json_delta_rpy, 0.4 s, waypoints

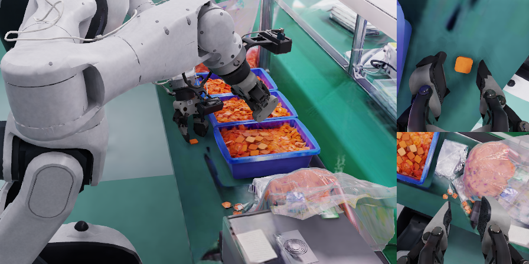R 380 -283 300, 54 21 -82, 36 -93 0, 36. L 296 97 19, 16 -31 -94, -90 -44 -1, 35. Camera 107 -1176 787, 14 85 -51, 99 -16 0

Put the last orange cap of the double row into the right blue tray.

{"right": {"position": {"x": -0.1, "y": -0.4, "z": -0.6}, "rotation": {"roll": 0.0, "pitch": 0.1, "yaw": 0.0}, "grip": 0.31}, "left": {"position": {"x": -1.4, "y": 1.2, "z": -8.1}, "rotation": {"roll": -0.2, "pitch": 0.4, "yaw": 0.5}, "grip": 0.27}}
